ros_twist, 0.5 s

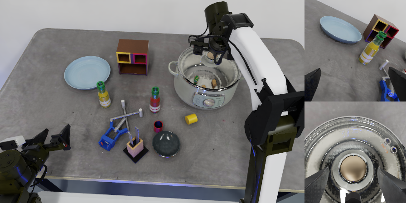R 512 -222 206, 54 -11 -84, -18 -98 1, 66. L 233 275 119, 96 -16 -24, -4 -89 45, 88. Camera -78 -30 726, 58 2 -81, 5 -100 1

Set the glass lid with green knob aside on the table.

right_twist: {linear: {x: 0.013, y: -0.002, z: -0.021}, angular: {x: 0.00, y: 0.00, z: 0.00}}
right_gripper: {position: 0.067}
left_twist: {linear: {x: 0.000, y: 0.000, z: 0.000}, angular: {x: 0.00, y: 0.00, z: 0.00}}
left_gripper: {position: 0.088}
